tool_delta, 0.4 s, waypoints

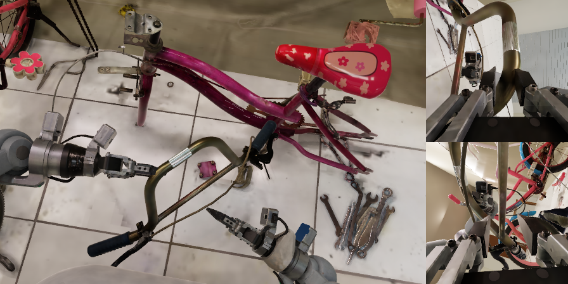R -1 915 169, -83 -33 45, -21 93 29, 36. L -105 790 226, 98 16 -8, 15 -98 -16, 21. Camera 1196, 0 94 35, 100 0 0

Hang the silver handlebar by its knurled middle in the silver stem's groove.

R497503457498500500499 L531538492501508500479
